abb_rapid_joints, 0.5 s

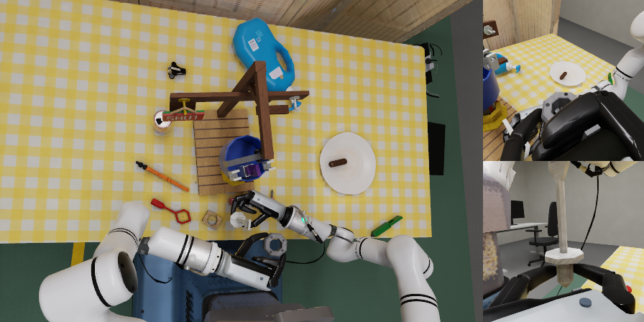R joints 51 -106 -7 -62 -101 65 85, 279 47 141, -55 82 14, 83 56 -4, 16, tips -7 80 131, -5 121 138, -14 89 85, -32 88 81, -51 93 79. L joints -75 -71 18 -90 132 92 68, 234 -3 302, 51 -73 -45, -77 -63 15, 49, tips 13 62 135, 15 131 143, 20 86 84, 37 87 77, 56 94 73. Camera 347 258 1032, 10 -25 -96, -1 -97 25
T_ROB_R: MoveAbsJ [51.5,-106.5,-7.0,-61.7,-100.7,65.2,85.3], vmax, fine, tool0;
T_ROB_R: g_MoveTo 16.4;
T_ROB_R: Set_thumb [-7.1,80.4,131.4];
T_ROB_R: Set_index [-5.2,121.2,138.2];
T_ROB_R: Set_middle [-13.9,88.8,85.4];
T_ROB_R: Set_ring [-31.9,88.2,81.2];
T_ROB_R: Set_little [-51.0,93.3,78.7];
T_ROB_L: MoveAbsJ [-74.9,-70.8,17.5,-89.8,132.5,91.9,68.3], vmax, fine, tool0;
T_ROB_L: g_MoveTo 48.7;
T_ROB_L: Set_thumb [13.1,62.0,135.1];
T_ROB_L: Set_index [15.2,130.9,142.5];
T_ROB_L: Set_middle [20.2,86.4,83.8];
T_ROB_L: Set_ring [37.4,87.5,77.2];
T_ROB_L: Set_little [55.6,94.1,72.6];

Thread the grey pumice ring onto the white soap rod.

T_ROB_R: g_MoveTo 0.0;
T_ROB_R: Set_thumb [-7.2,79.6,131.6];
T_ROB_R: Set_index [-5.2,120.6,137.9];
T_ROB_L: MoveAbsJ [-76.8,-64.1,20.0,-84.8,135.8,95.2,64.3], vmax, fine, tool0;
T_ROB_L: g_MoveTo 0.0;
T_ROB_L: Set_thumb [13.1,61.9,135.1];
T_ROB_L: Set_index [15.2,130.7,142.5];
